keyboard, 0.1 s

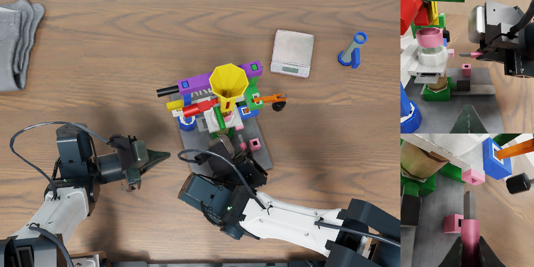R 101 831 240, 27 51 82, 70 -69 20, 12. L -75 783 221, 94 20 28, 29 -1 -96, 0. Camera 925, 0 95 33, 100 0 0

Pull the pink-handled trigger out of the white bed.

R> x12
